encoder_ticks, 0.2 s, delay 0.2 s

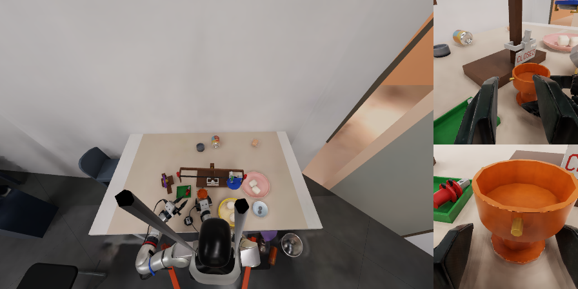R joints -33 3 59 13 30 9 -47, 320 105 27, 91 31 -26, 32 -95 0, 71. L joints 16 65 -4 -7 -60 -28 -35, 272 198 127, 75 -66 -1, -66 -75 -5, 30. Camera -71 -6 1077, 63 2 -78, 3 -100 0
1669,2083,2720,2201,2384,2147,1508,71,2230,2789,2007,1972,1366,1734,1653,30

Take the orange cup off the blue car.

1671,2081,2723,2187,2383,2150,1504,72,2230,2789,2007,1972,1366,1734,1653,30
